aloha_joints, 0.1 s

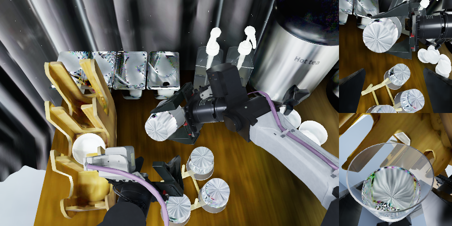R joints 23 101 81 -23 -39 84, 368 25 229, 28 80 -53, -55 -32 -77, 75. L joints -59 55 45 -1 -41 -33, 249 44 286, 94 -30 -15, -21 -88 42, 87. Camera 50 36 812, 51 -5 -86, -9 -100 0
[-1.038, 0.964, 0.778, -0.016, -0.717, -0.575, 1.00, 0.397, 1.769, 1.416, -0.393, -0.689, 1.469, 0.86]

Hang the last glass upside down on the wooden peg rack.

[-1.038, 0.964, 0.778, -0.016, -0.717, -0.575, 1.00, 0.371, 1.694, 1.371, -0.397, -0.791, 1.534, 0.38]
